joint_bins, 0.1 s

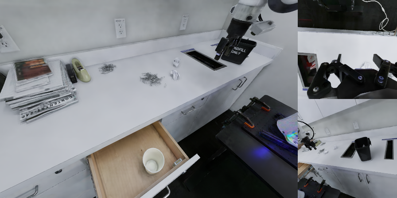R joints 16 -15 -3 -148 -3 135 14, 90 -423 196, -3 -3 -100, 100 0 -3, 88. Camera 731 -171 448, -44 -56 -70, -82 57 6

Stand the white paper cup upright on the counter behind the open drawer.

136 142 138 134 135 142 143 255
